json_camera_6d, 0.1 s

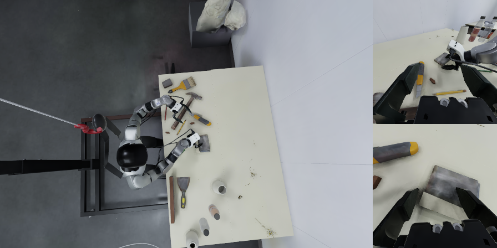R 86 105 1345, 70 -17 70, 48 83 -28, 72. L 0 -41 1235, 77 63 13, -61 78 -15, 80. Camera 1360, 1 -19 -98
{"right": {"position": [0.086, 0.105, 1.345], "rotation": [0.534, -0.529, -0.660, 0.480, 0.832, -0.279], "gripper": 0.072}, "left": {"position": [0.000, -0.041, 1.235], "rotation": [0.200, -0.037, -0.979, -0.607, 0.780, -0.153], "gripper": 0.080}}

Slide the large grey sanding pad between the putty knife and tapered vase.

{"right": {"position": [0.086, 0.108, 1.358], "rotation": [0.536, -0.528, -0.658, 0.476, 0.833, -0.281], "gripper": 0.072}, "left": {"position": [-0.003, -0.048, 1.242], "rotation": [0.229, -0.038, -0.973, -0.592, 0.788, -0.170], "gripper": 0.082}}
